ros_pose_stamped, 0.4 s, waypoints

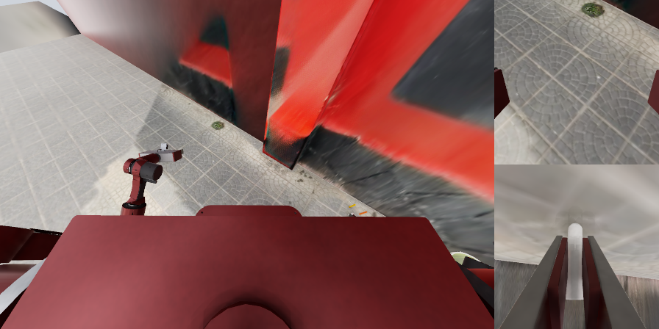R 313 -725 38, 69 -12 -72, 16 99 0, 9. L 566 422 449, 74 2 -67, 2 -100 0, 92. Base. Camera 96 -1 1059, 53 1 -84, 1 -100 -1
right_pose: {position: {x: 0.3129, y: -0.7254, z: 0.0381}, orientation: {x: 0.075, y: 0.924, z: -0.032, w: 0.375}}
right_gripper: {position: 0.0085}
left_pose: {position: {x: 0.5658, y: 0.4223, z: 0.4486}, orientation: {x: -0.913, y: -0.011, z: -0.407, w: 0.004}}
left_gripper: {position: 0.0916}
base: {forward: 0.0000, left: 0.0000, turn_left: 0.000}

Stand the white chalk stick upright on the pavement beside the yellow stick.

right_pose: {position: {x: 0.3134, y: -0.7258, z: 0.0379}, orientation: {x: 0.075, y: 0.923, z: -0.032, w: 0.375}}
right_gripper: {position: 0.0383}
left_pose: {position: {x: 0.5658, y: 0.4222, z: 0.4487}, orientation: {x: -0.913, y: -0.011, z: -0.407, w: 0.004}}
base: {forward: 0.0000, left: 0.0000, turn_left: 0.001}
